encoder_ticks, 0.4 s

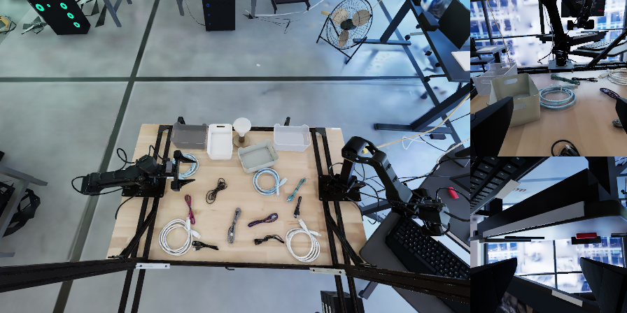R joints 139 70 36 5 -39 -16, -147 -785 198, 2 -93 -38, 100 0 5, 80. L joints 12 2 1 0 8 5, 20 215 195, 4 -100 -3, -100 -4 -9, 80. Camera -301 17 1027, 43 1 -90, 2 -100 -1
3634,2842,2456,2102,1599,1861,80,2183,2069,2058,2051,2143,2108,80

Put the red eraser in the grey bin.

3726,2965,2484,2218,1567,1852,80,2183,2069,2058,2051,2143,2108,80
